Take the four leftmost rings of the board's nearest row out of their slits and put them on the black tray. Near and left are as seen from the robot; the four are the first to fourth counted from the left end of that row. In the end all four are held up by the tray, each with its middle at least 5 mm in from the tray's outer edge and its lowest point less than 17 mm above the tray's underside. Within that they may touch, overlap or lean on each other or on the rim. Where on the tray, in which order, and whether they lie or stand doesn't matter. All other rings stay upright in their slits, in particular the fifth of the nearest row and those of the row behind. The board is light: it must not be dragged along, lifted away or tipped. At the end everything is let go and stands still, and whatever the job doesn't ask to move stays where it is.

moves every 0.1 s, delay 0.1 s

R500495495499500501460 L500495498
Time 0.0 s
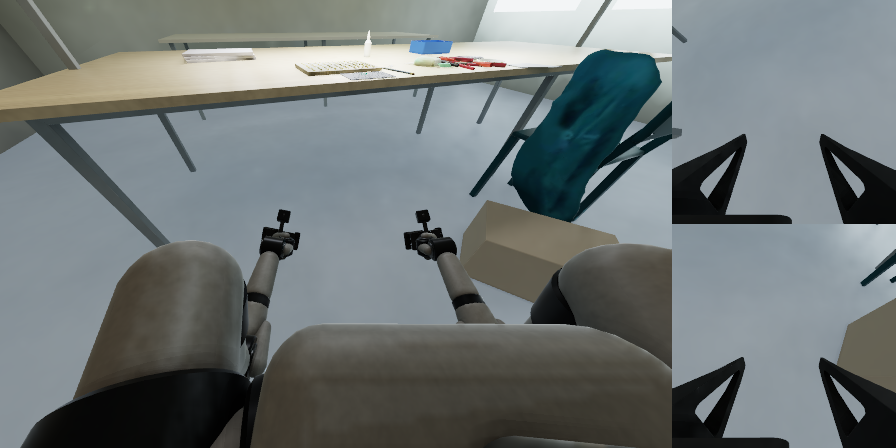C544 R585655387513565575598479502089e574603268 L446655387487566574597522497089e454602269

R499492489497500502460 L499488497
R500484483495501503460 L498479494
R501482477493501503468 L495476491
R500481475493501503484 L494474489
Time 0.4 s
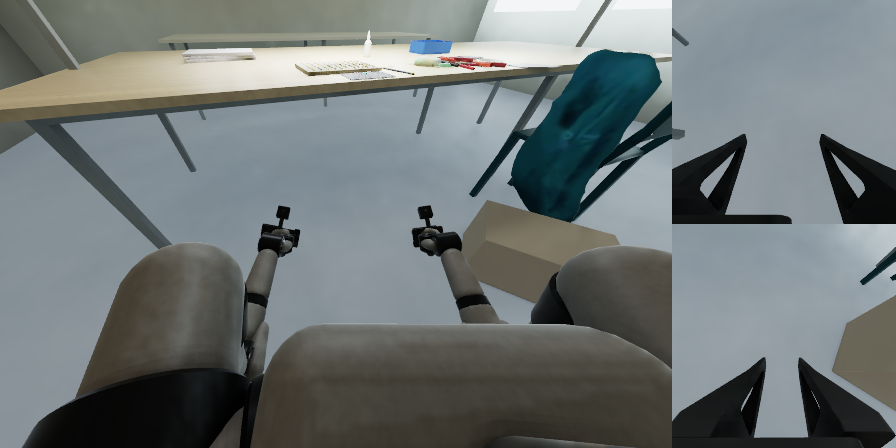C544 R584647383512568572598482501027e576604266 L446648385488565575598522497089e453603267

R499479476494501504500 L495473490e498503490
R500480477494501504500 L496473490e500503492
R500480478494500503500 L496474491
R499479480494500503500 L498474492
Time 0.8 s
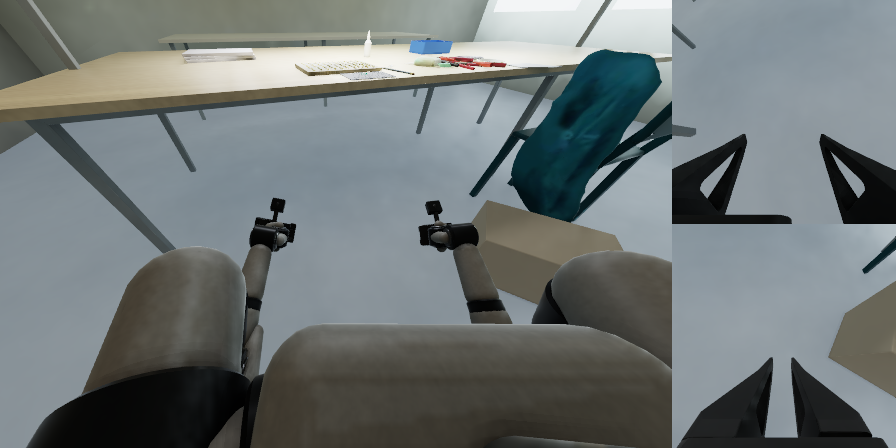C544 R584638375510573568599485501022e577604262 L445638382488565575597522497089e452603264

R498478480495500504500 L496473492
R498478481495500504500 L496473492
R498479482495500503500 L497473492
R498478483495500503500 L497473493
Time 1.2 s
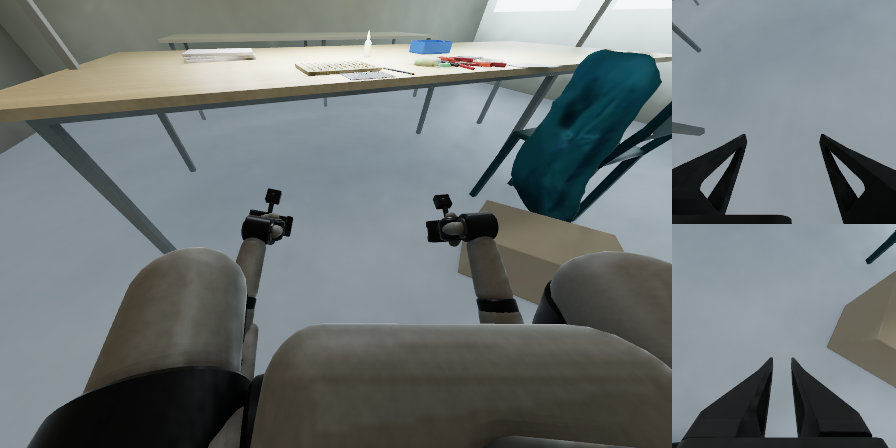C544 R584627367508578562599490501022e579604262 L444625379487565575597522497089e450603263

R498476485496500503500 L498472494
R498474487496500503500 L497471494
R501474487496501501500 L498469495
R505476486498499501500 L497468497
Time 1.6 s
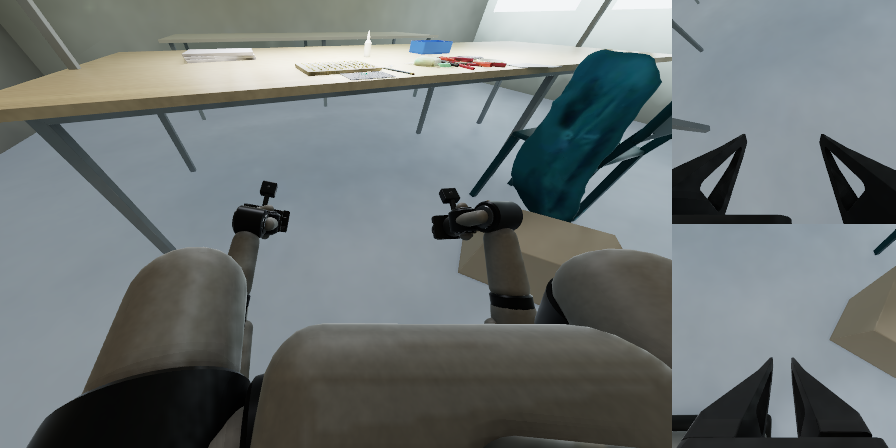C544 R582618362504580559600494502022e582601263 L443617376487566574598522497089e448601263

R502482490495501501500 L499479497
R500482490497500501500 L498475497
R500486492495502500500 L499482497
R500483490495502501500 L498479496
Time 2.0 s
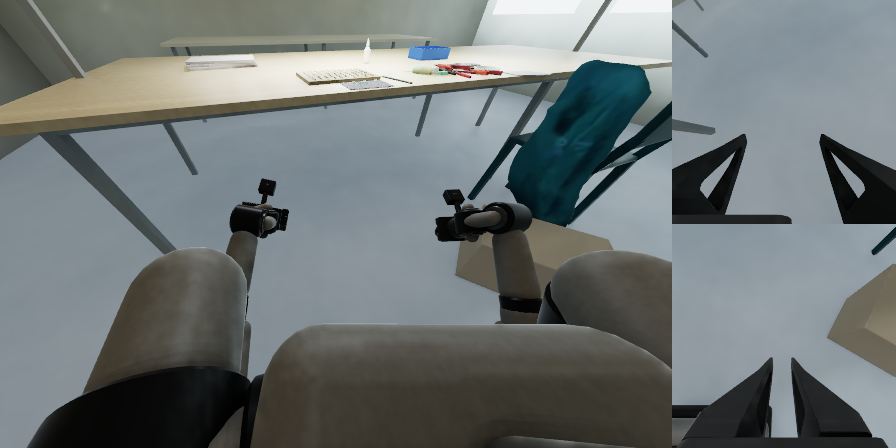C546 R583619356503582557600495502022e585602258 L443617373488565575598522497089e449602259

R500476490498500502500 L498474495
R499482491496501501500 L498478497
R500480491495501500500 L498475497
R501477490497500501500 L497473495
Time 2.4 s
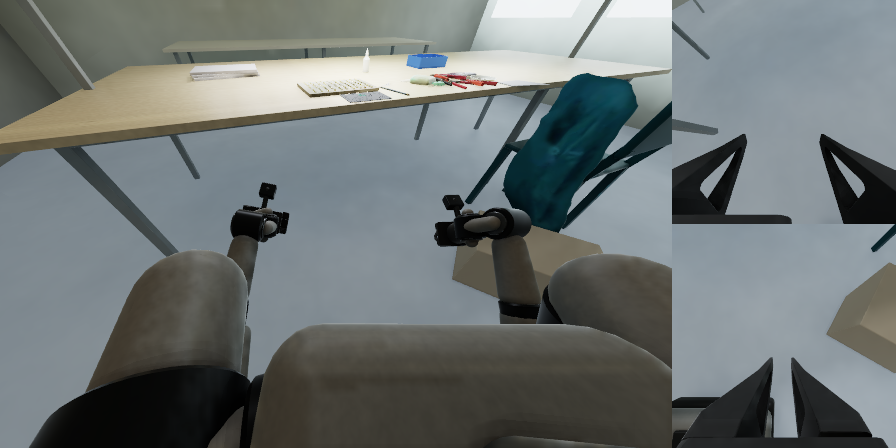C546 R583626353502583556600497501022e584606255 L443624371488565575598521497089e448606256

R500482491496501500500 L497479496
R501479492495502500500 L497475498
R501476492498500501500 L497473496
R500482493496501501500 L498479497
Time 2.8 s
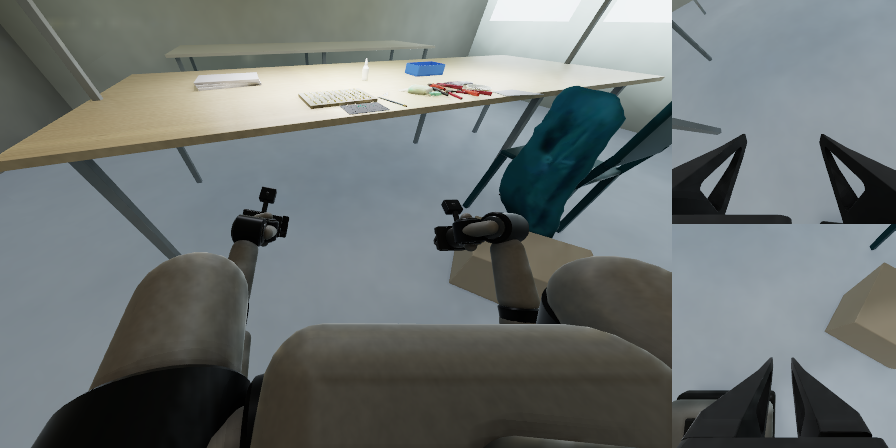C546 R583625350502584554600498501022e582603253 L443622370489566575598521496089e448603255

R500481493496501501500 L498477497
R500475492496501501500 L498473496
R500472492499500501500 L498467497
R500480494497501500500 L498476498
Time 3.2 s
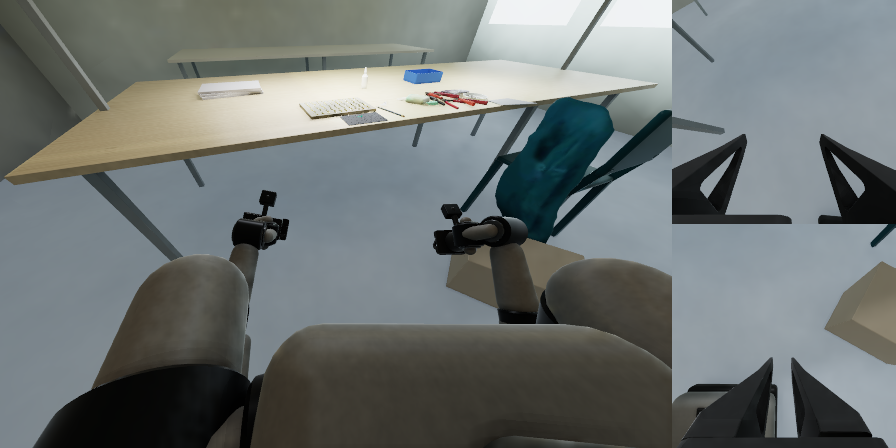C545 R583625350501585552600499500022e583601253 L444621372489565575598521496089e449601256

R500480494496501500500 L497476497
R501476494496501500500 L497473497
R501471494 L498467498
R500470494497500500500 L497465499
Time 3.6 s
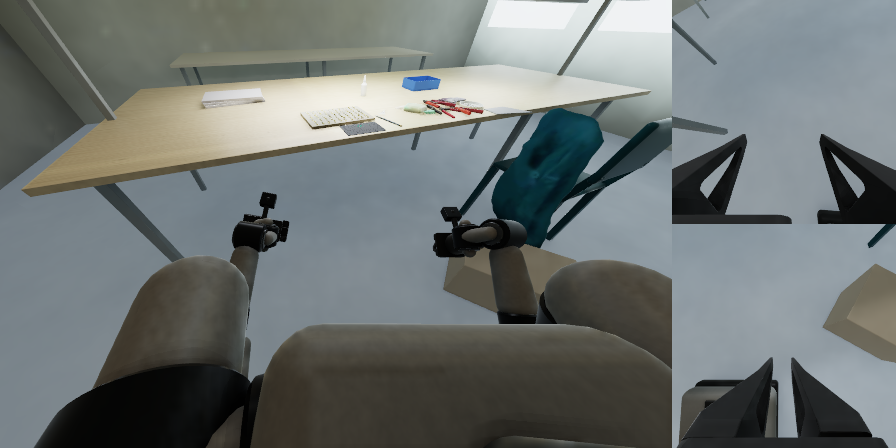C545 R581630345500586551600499500022e581605248 L442626367488566575598521496089e448605250

R500470495499499501500 L497463498
R501479496497501500500 L497475499
R501479496497501500500 L499475499
R501476496 L499473498
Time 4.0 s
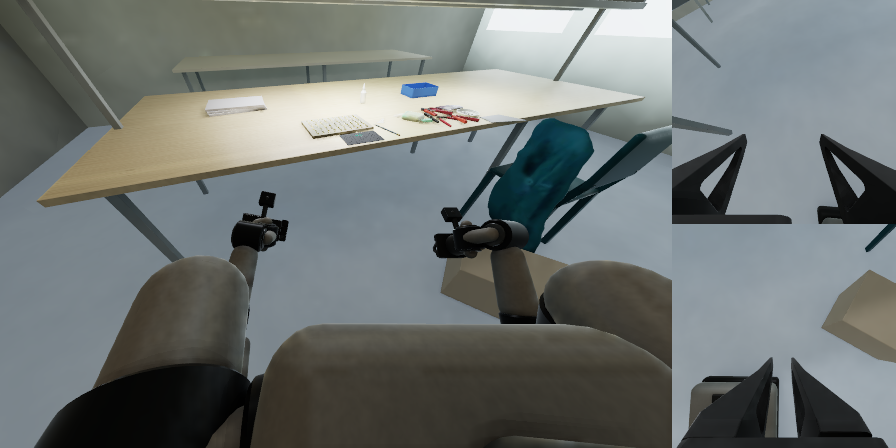C545 R580630350500587550600500500022e581603253 L440625372488565575598522497089e446603256

R500471497 L500467499
R501470497 L499465500
R501470497 L499464499
R500470497 L500464499
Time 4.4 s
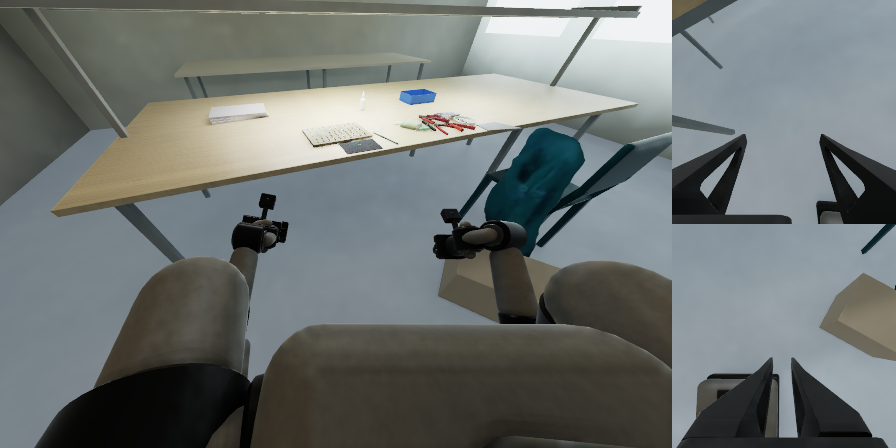C546 R581628350500587550600500500022e581602254 L441624372488566574598522496089e447601256

R500470497 L500464500
R500469497 L499464500
R500469497 L499464500
R501469497 L499462500
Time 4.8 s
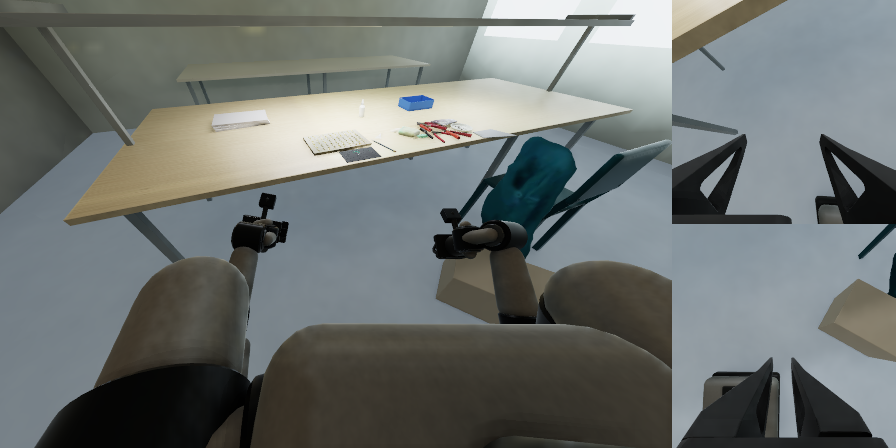C546 R583630350500586550600500500022e583604254 L444625372488566574598522496089e449604257

R501469497 L498462500
R501469497499500500500 L498461501
R500479497497501500500 L499474501
R501479497497501500500 L500473501
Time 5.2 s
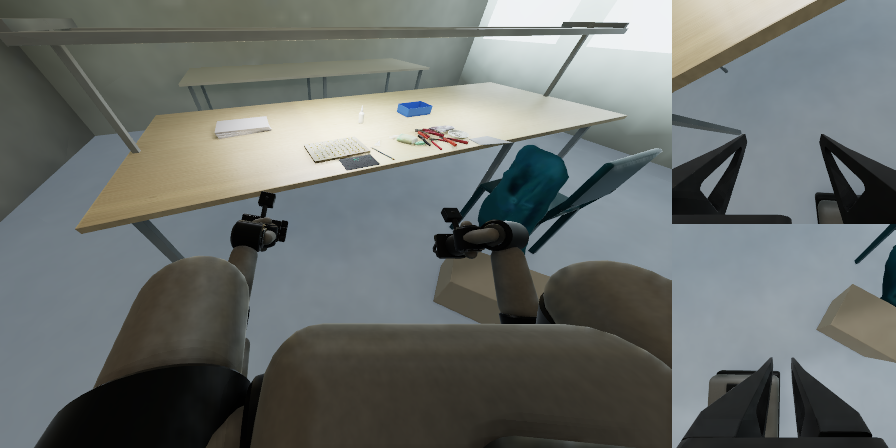C546 R581628347500586551600500500022e581602251 L441623370488566574597522496089e446602255

R501476497 L499470500
R501470498 L500466500
R501470498 L500465500
R501469498 L500464500
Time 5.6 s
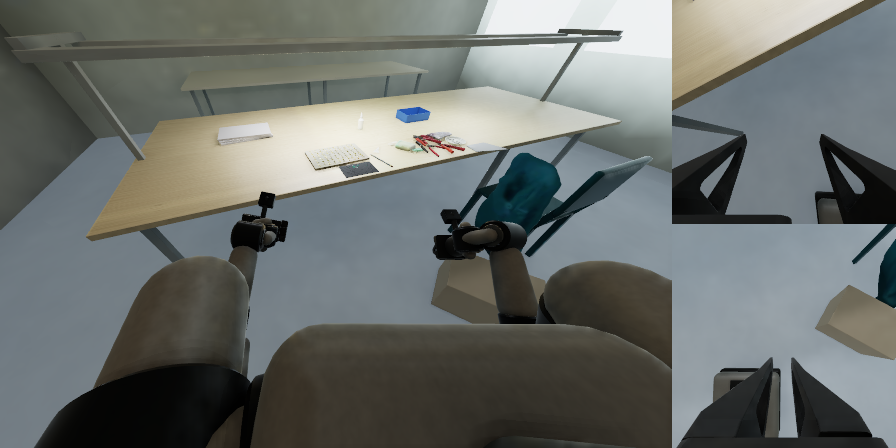C546 R584629349499587549600500501022e584602253 L443623371487566574598522497089e450602255

R501469498 L500464499
R500469498 L500464499
R500469498 L500463500
R500468498 L499464500
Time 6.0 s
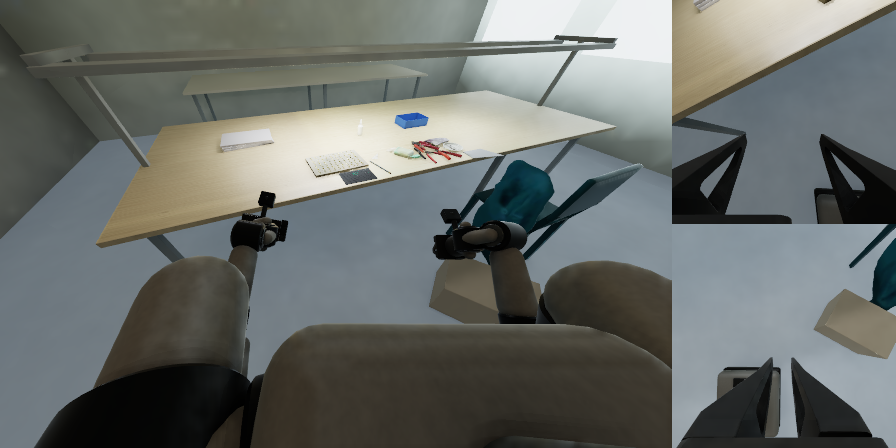C546 R583630347499587550600500501022e584604251 L443624368487566574598522497089e450604253

R500468497 L499462501
R500473497 L499467501
R501479497 L499473501
R501489497 L499484500
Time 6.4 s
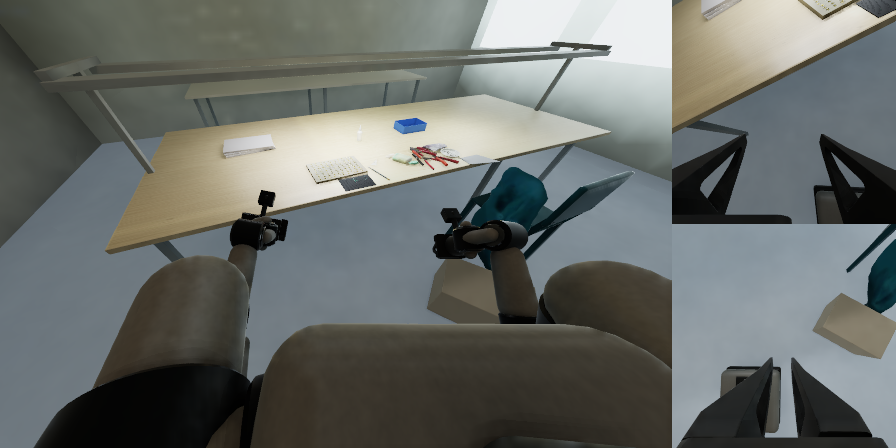C546 R583625351499587550600500501022e584601255 L443619372487566574598522497089e450600256

R502496498 L499492500
R501501498 L500497500
R501503498
R501503498
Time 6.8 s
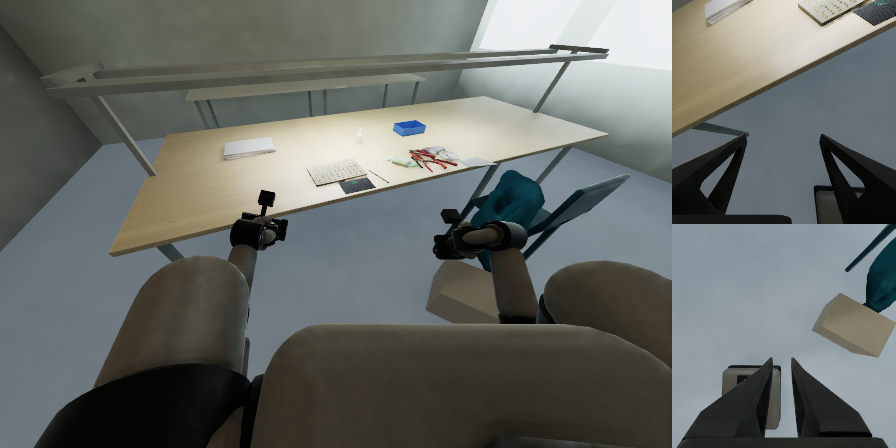C546 R586634345499587550600500500022e586607249 L445627366487566574598522497089e452607251

R501502498
R501501498
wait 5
B505501502
B509502504
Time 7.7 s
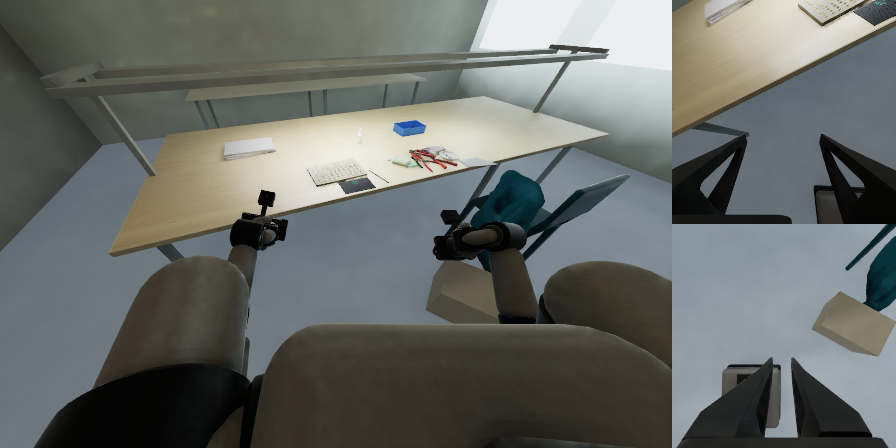C546 R586635344500587549600500500022e586607249 L445627366487566574598522497089e452607251

B514503506
B518504506
B519505507
B520505507
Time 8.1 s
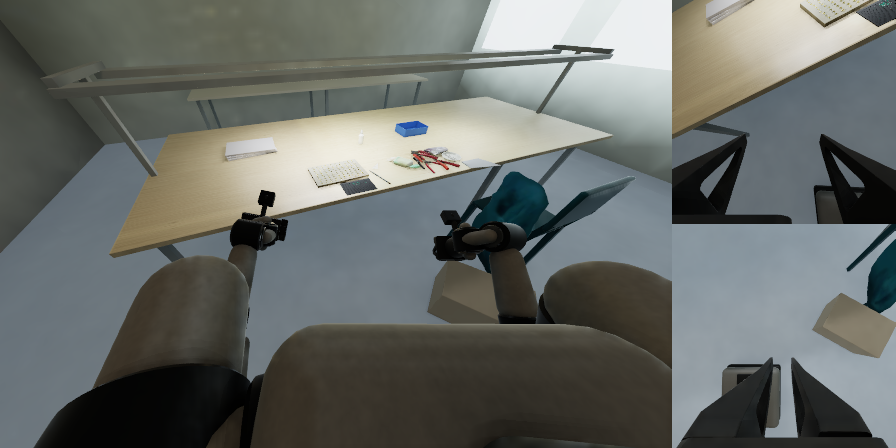C546 R582634348500587549600500500022e582606253 L442626371487566574598522497089e448606255

B520505507
B519504507
B519504507
B519504507
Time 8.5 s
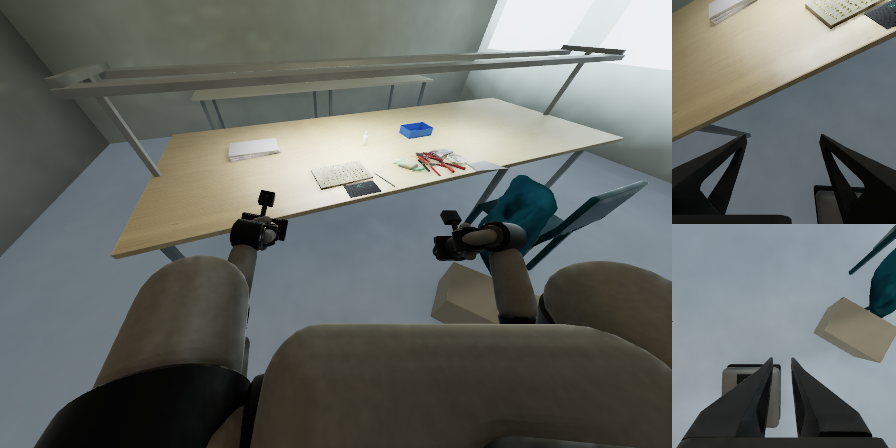C546 R584635348500587549600500500022e584607252 L443627370487566574597522497089e449607255

B519505507
B520505508
B520505507
B520505508
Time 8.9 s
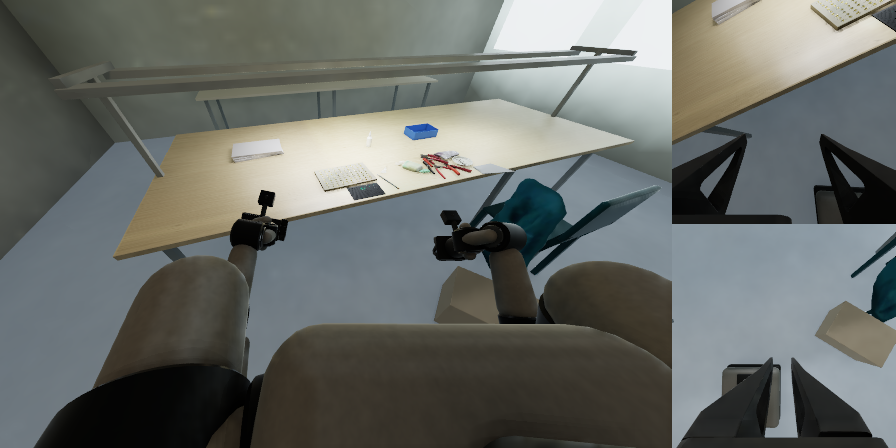C546 R585632349499587549600500502022e586604253 L444624369486566574598522499089e452604254

B520505507
B519504507
B519504507
B519504507
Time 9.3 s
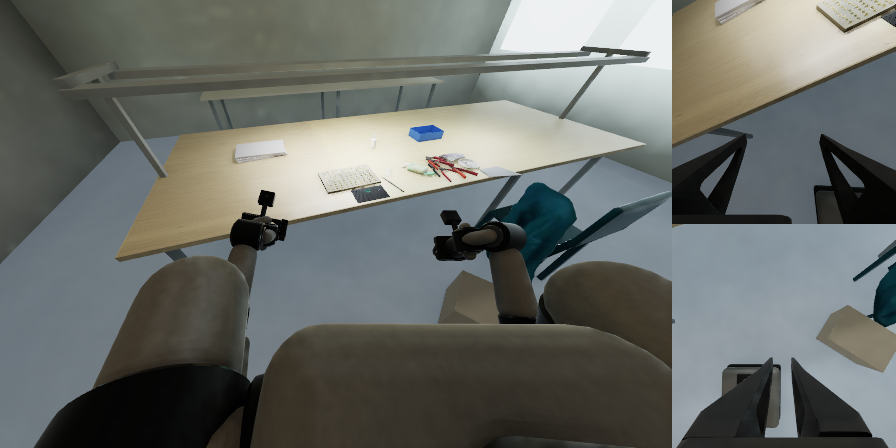C546 R583633347500587549600500499022e582606251 L443625370488566574597522496089e448606255

B519505508
B520505508
B520505508
B520505507
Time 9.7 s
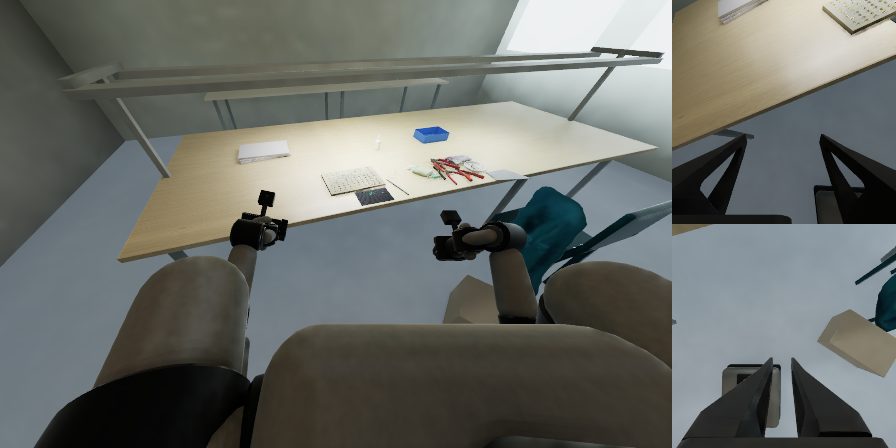C545 R580636352500587549600500501022e581609256 L439628373487566574598522498089e446608258

B520504507
B519504507
B519504507
B519505507
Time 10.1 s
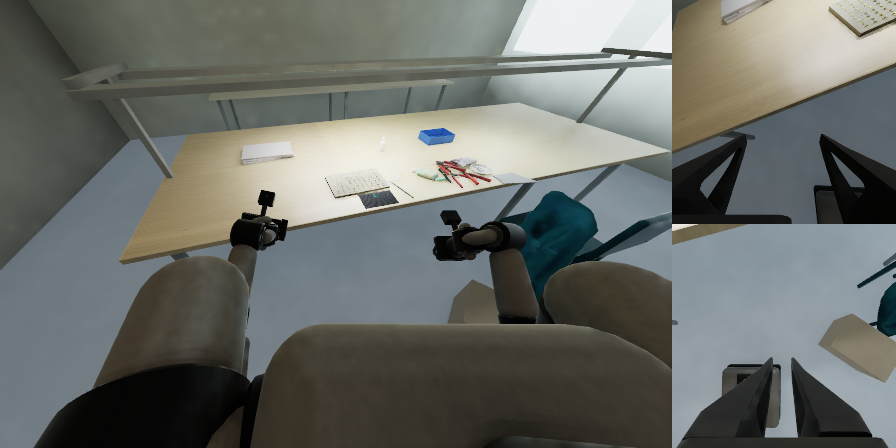C545 R582637352500587549600500500022e581609256 L442629375488566574597522497089e447609260

B519505507
B520505507
B520504507
B520504507
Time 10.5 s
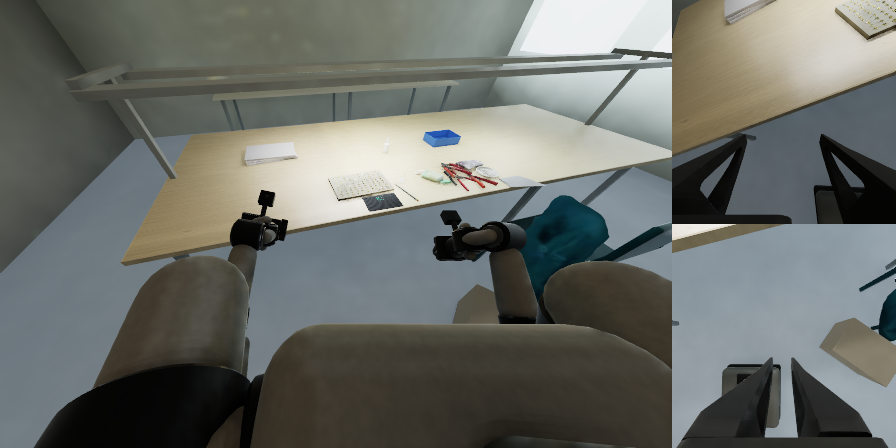C546 R583632347500587549600500500022e583605251 L443624369488566574597522497089e449604254

B519504508
B519505508
B519505508
B519505507
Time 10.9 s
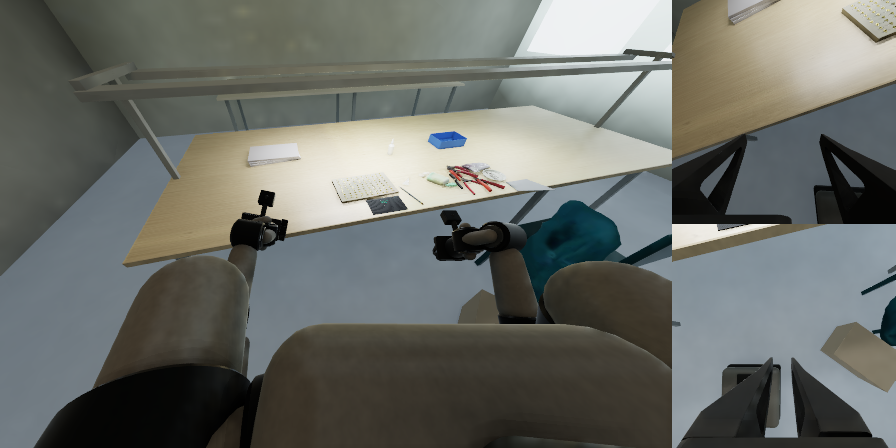C546 R581634351499587549600500501022e583606255 L440626372486566574598522498089e448606257

B520504507
B520504507
B520504507
B520505507
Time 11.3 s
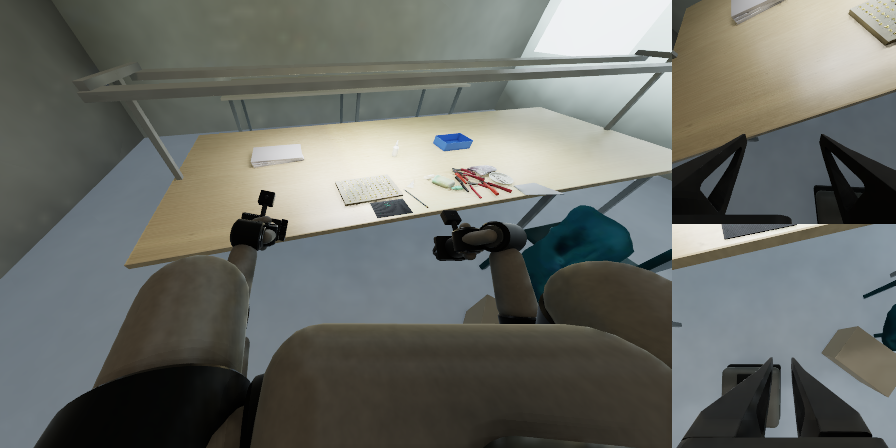C546 R586633348500587549600500500022e585605252 L445625371488566574597522497089e451605255

B519505507
B519505507
B519504508
B520504508
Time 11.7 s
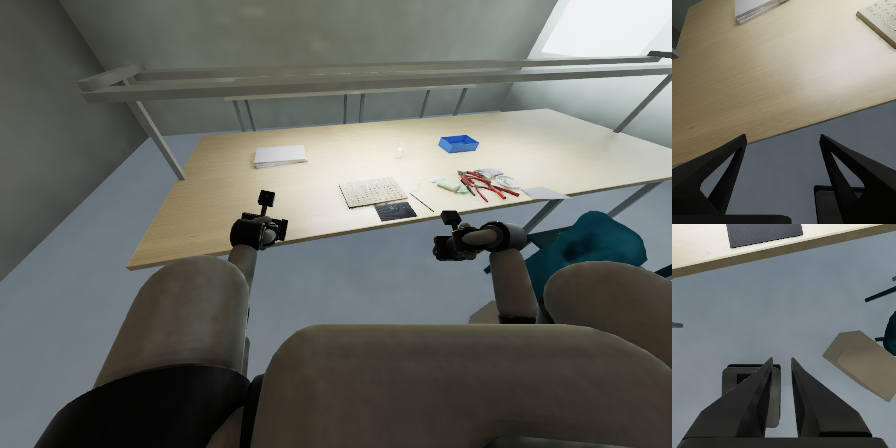C546 R583633353500587549600500500022e583606258 L442625375487566574597522497089e449605260

B520504507
B520504507
B520505507
B519505507
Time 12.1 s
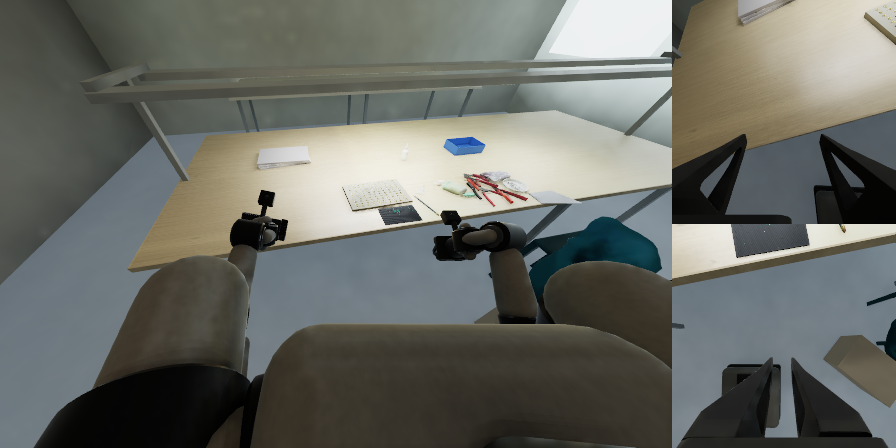C545 R585635346500587549600500499022e584607251 L445627370488566574597522496089e450607254

B519505507
B519504507
B519504507
B520504508
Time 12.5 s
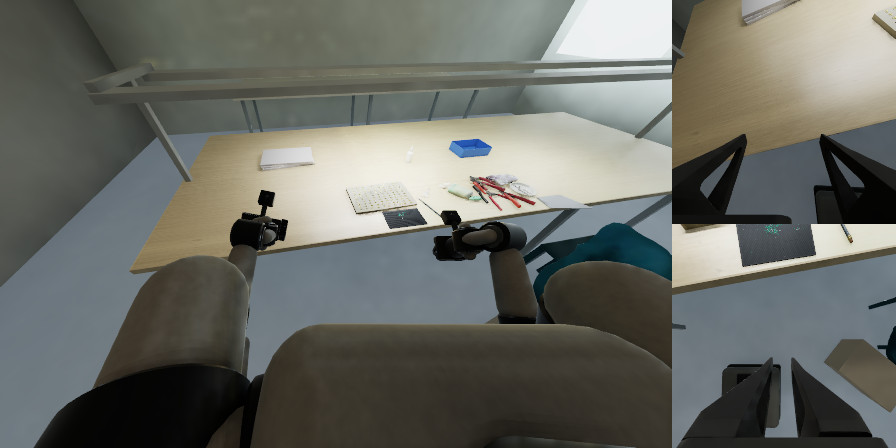C546 R584633348500587549600500500022e584605253 L444624371487566574597522497089e450605256

B520504508
B520505508
B520505507
B520505507
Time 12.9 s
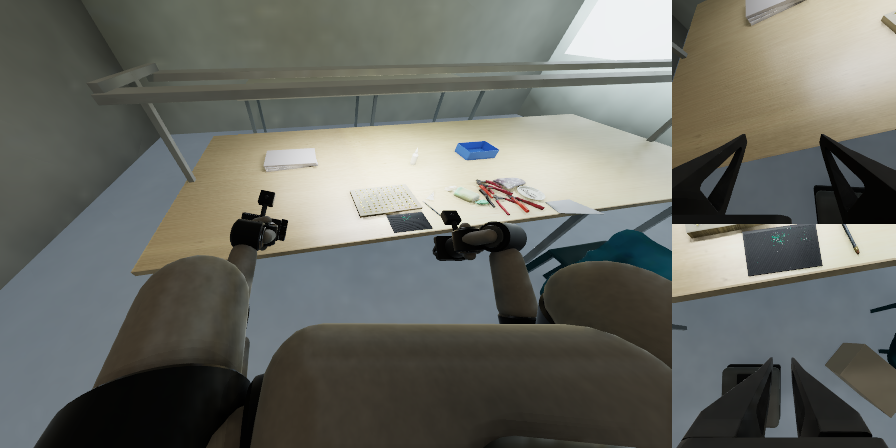C546 R580629348499587549600500501022e581601252 L439621369487566574598522498089e447601254

B520504507
B519504507
B519504507
B519504507
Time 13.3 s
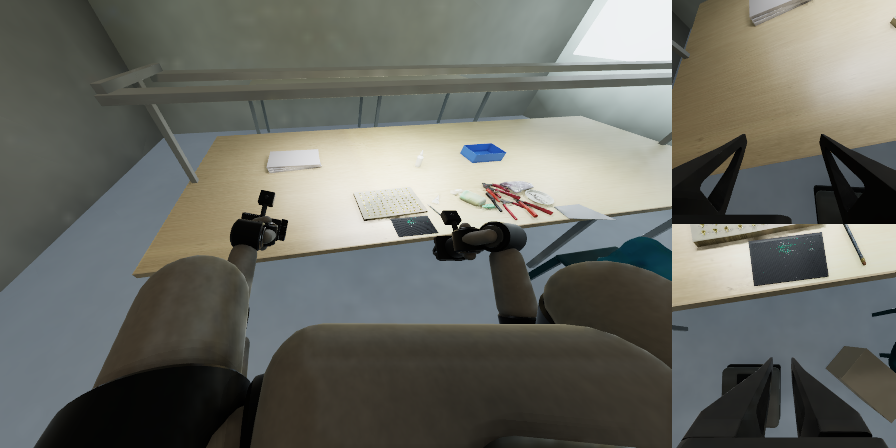C546 R584632346500587549600500499022e583604251 L443624369488566574597522496089e449604254

B519504508
B520504508
B520505507
B520505507
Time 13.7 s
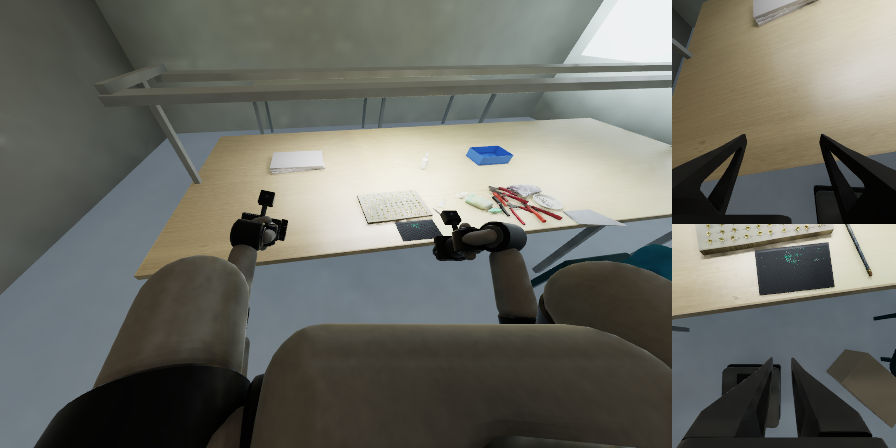C546 R581633349500587549600500500022e581606254 L440625372487566574597522497089e447605257

B520505507
B520504507
B519504507
B519504507
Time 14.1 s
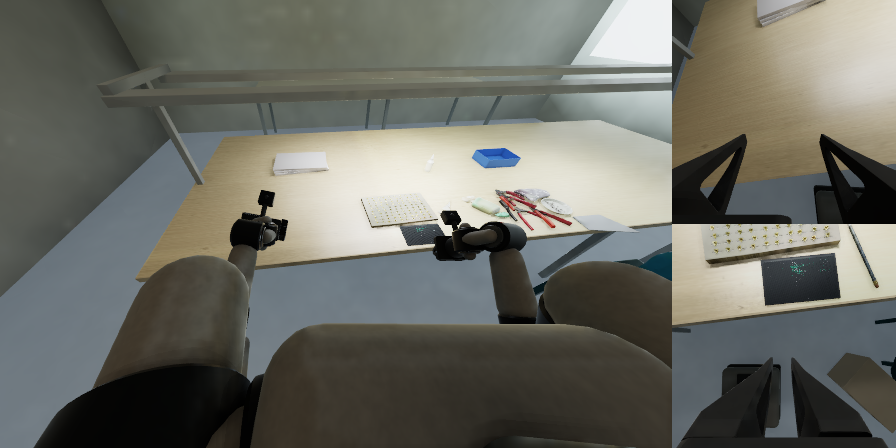C546 R583633349499587549600500501022e583606253 L442625370487566574598522498089e449605255

B519504508
B519504508
B520504508
B520504507
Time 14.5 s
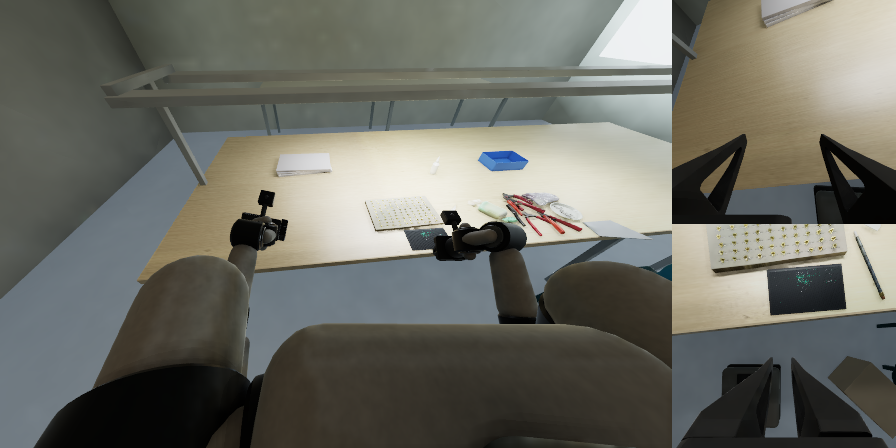C546 R583633348500587549600500500022e583605252 L443625370487566574598522497089e449605255

B520504507
B520505507
B520505507
B519505507
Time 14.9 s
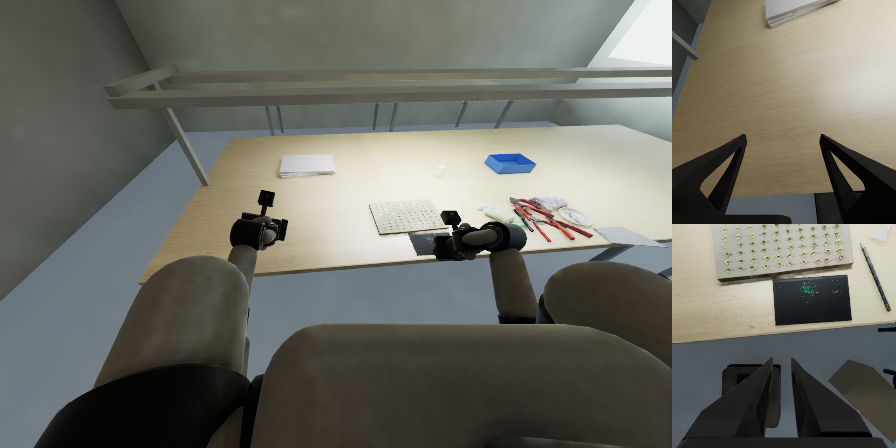C546 R585629345499587549600500501022e585602249 L444621366487566574598522498089e451601251

B519504507
B519504508
B519504507
B520504507
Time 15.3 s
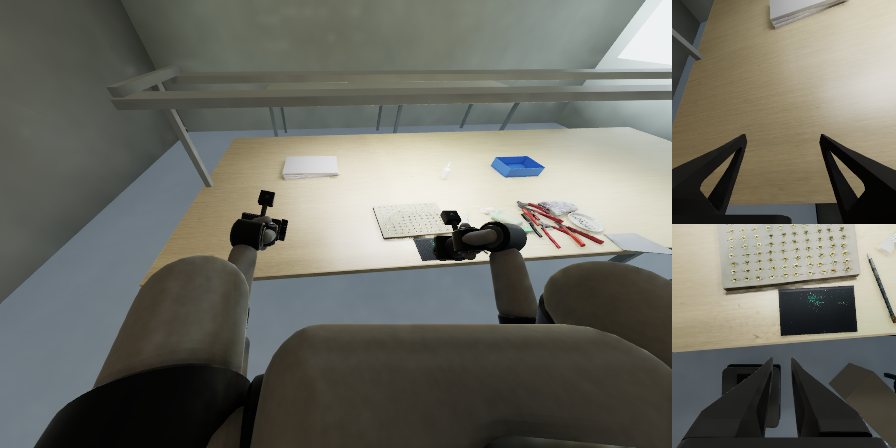C546 R584631349499587549600500501022e585603253 L444623371487566574598522498089e451603255

B520504507
B520504508
B520504508
B520504508
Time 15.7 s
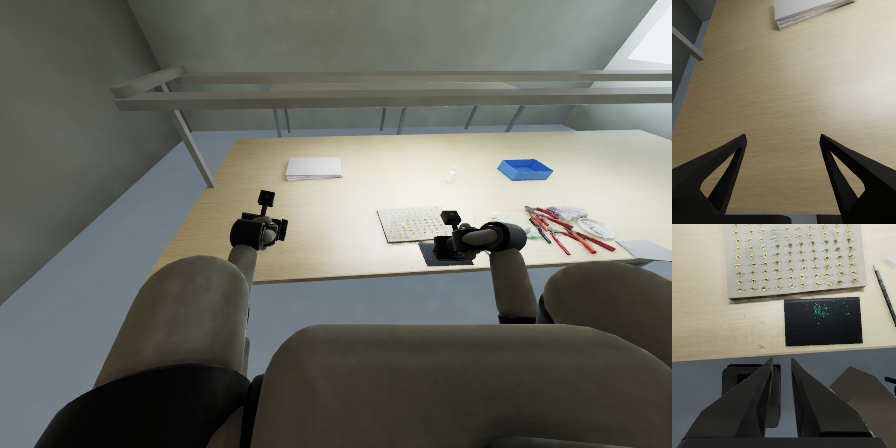C545 R583632348500587549600500499022e582605253 L443624372488566574597522496089e448604257

B520504507
B520504507
B519504507
B519504507
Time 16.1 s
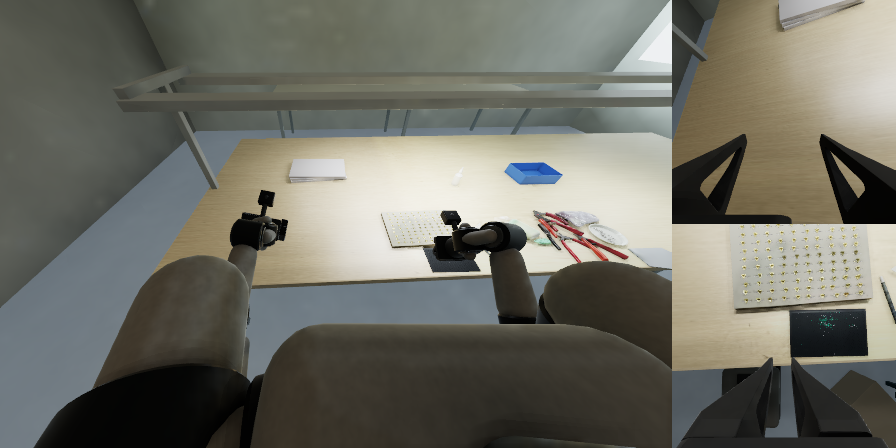C545 R582631349499587549600500501022e583604254 L442623371487566574598522498089e449603255

B519505507
B519505507
B520505507
B520504508
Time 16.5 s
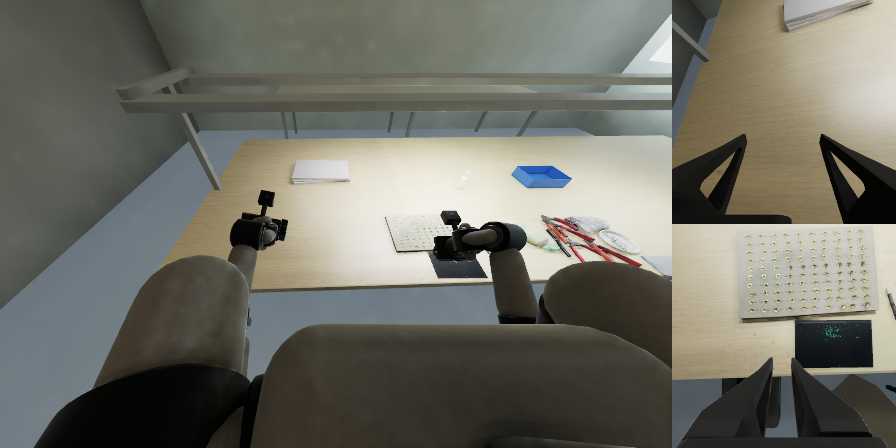C546 R586632344500587549600500500022e585604248 L445624367488566574597522497089e451604252

B520504508
B520504507
B520504507
B520504507
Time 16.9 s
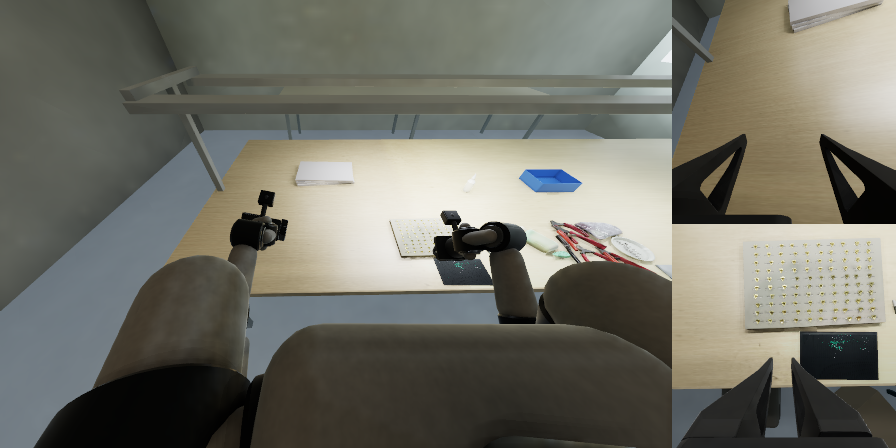C546 R583628344500587549600500499022e582601249 L443620367488566574597522496089e448600252

B519504507
B519504507
B514503505
B510502503
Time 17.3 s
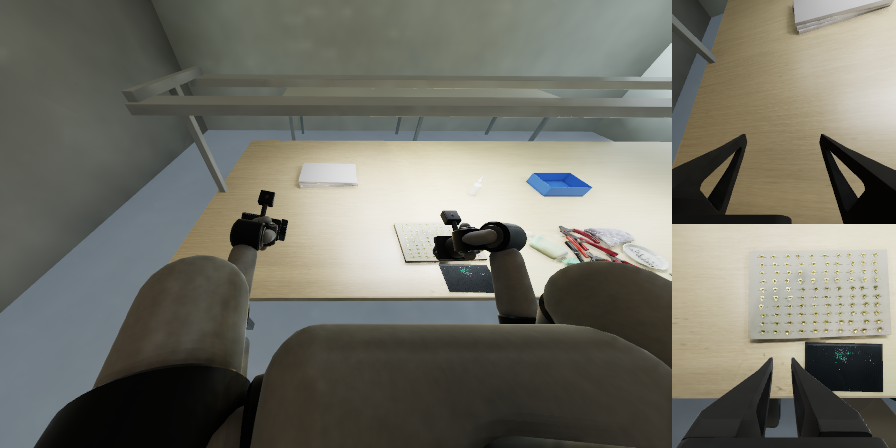C546 R583630349500587549600500500022e584602252 L442622370487566574598522497089e449602255

B506501502
hold
hold
hold
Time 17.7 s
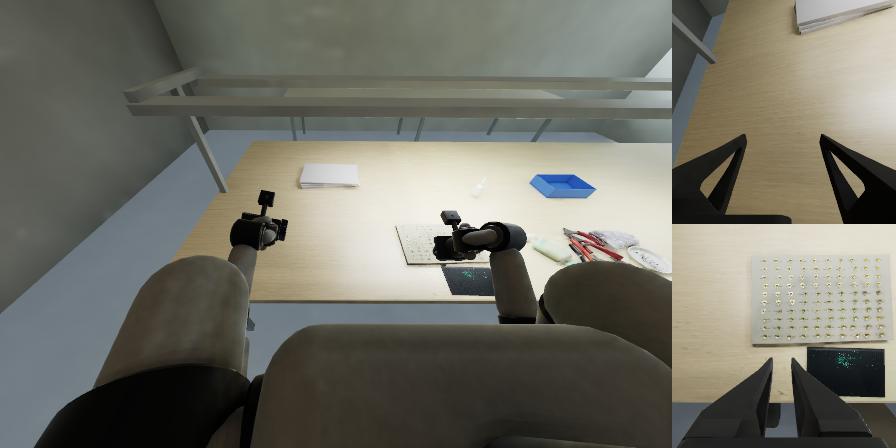C545 R581632350500587549600500499022e580604256 L441624374488566574597522496089e446604258

hold
R497505503496500500500
R494510505492500499500
R490514509488499499500
R490510513487499499500 L501499498
R490512514485499500500
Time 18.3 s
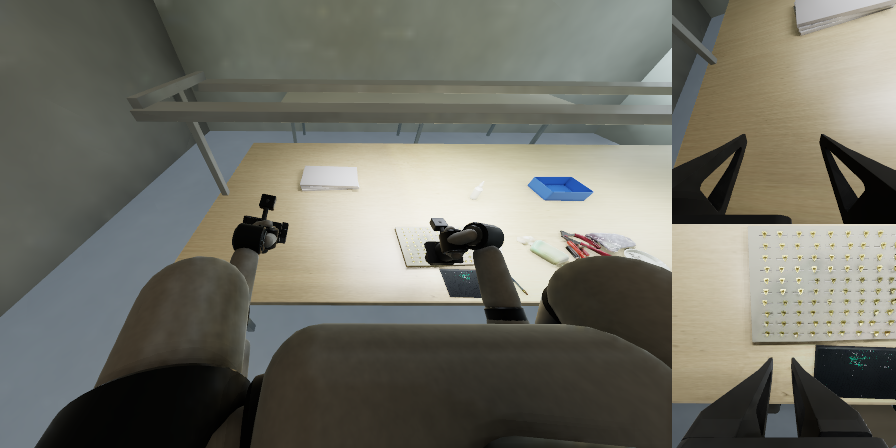C546 R579646348500594533600500501022e581603258 L442629368487566574597522497089e449604252

R490511513486499500500
R494502511492499499500
R494502510493500499500 L500504500
R494506508492500499500 L500506500
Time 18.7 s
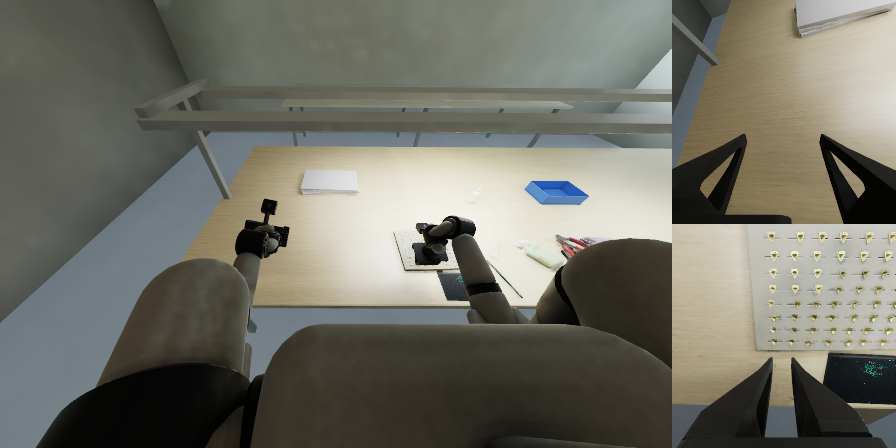C546 R576656352500598519600500502022e578600270 L441633370488566574597522497089e449605253

R492509506491499500500 L500504499
R495502508495499500500
R497501508496500500500
R496503505496499500500
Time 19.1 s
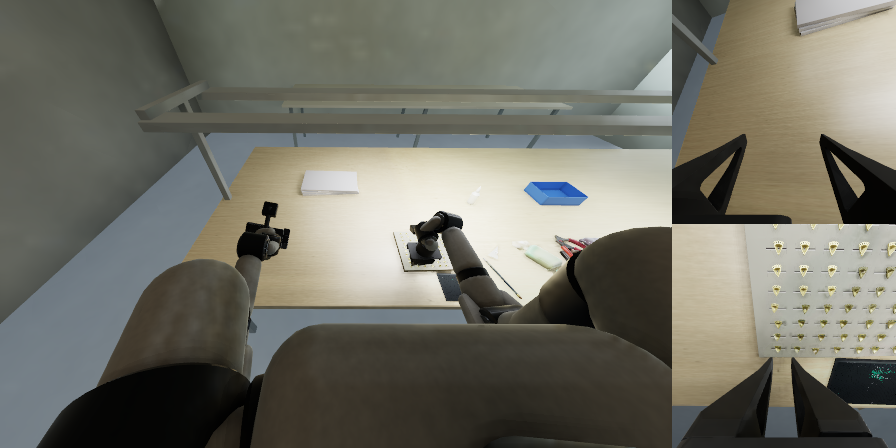C546 R576662351500600509600500502022e578598274 L444637367488566574597522496089e451607249

R494505503496499500500
R496501505
R498501504498500500500
R499504502497500500500
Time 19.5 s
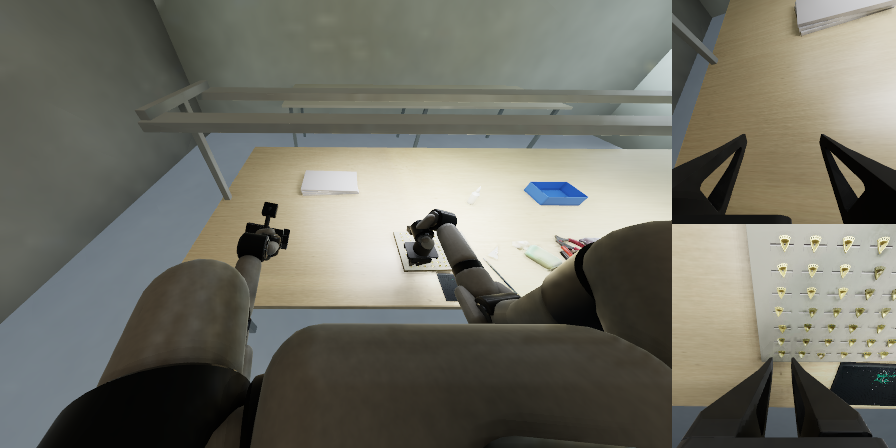C546 R575665351500600503600500502022e577595279 L443637367488566574597522497089e451607249

R499503502e493497507
R499500502e494500502
R496498501
R498499500
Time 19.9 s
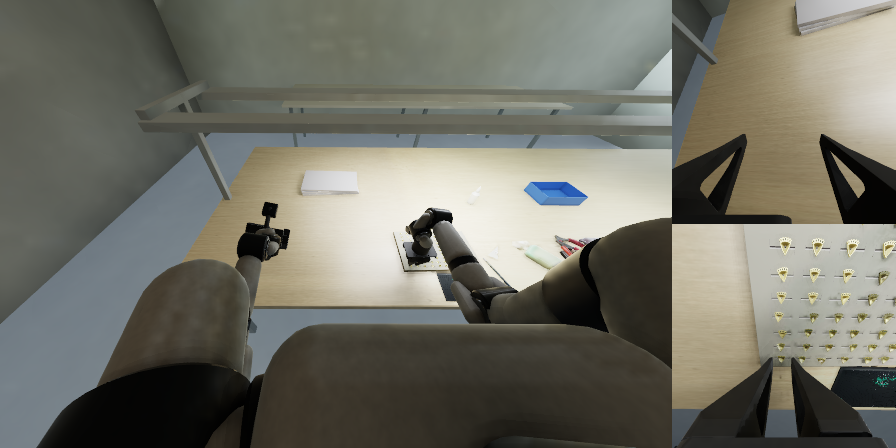C546 R575666352501600502600499503022e576594281 L443637367488566574597522497089e451607249

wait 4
R499502499
R498505499
R498505500
R499504501
R499504501
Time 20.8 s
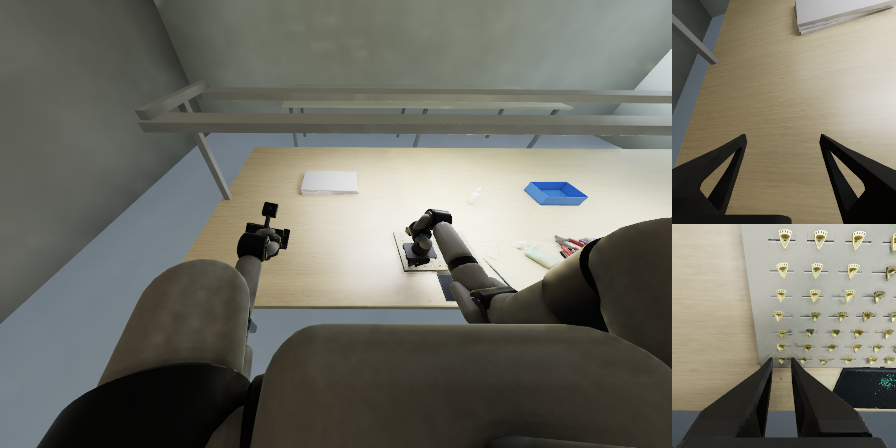C546 R575667352501600501600499502022e576594281 L443637367488566574597522497089e451607249

R498505499
R498506498e493504497
R499504498e493504497
R497504497
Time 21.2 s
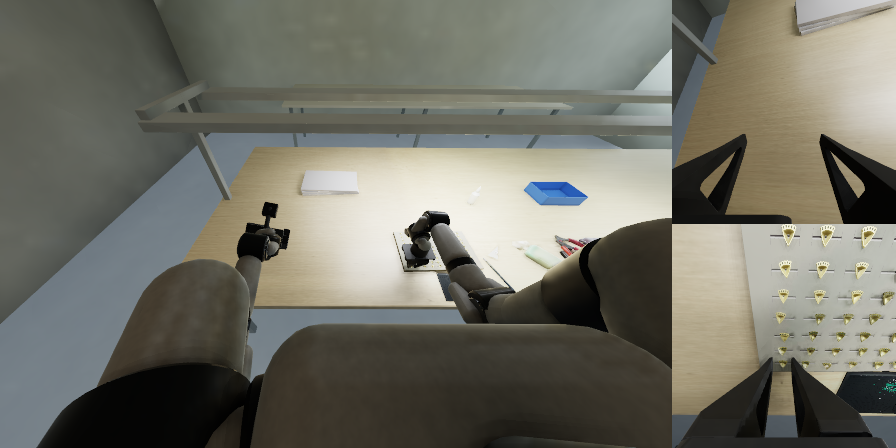C546 R574669352501600502600499503022e575595281 L443637367488566574597522497089e451607249

R498503497
R497502498
R498503498
R497502498
R498502498
R498502498
R499502498
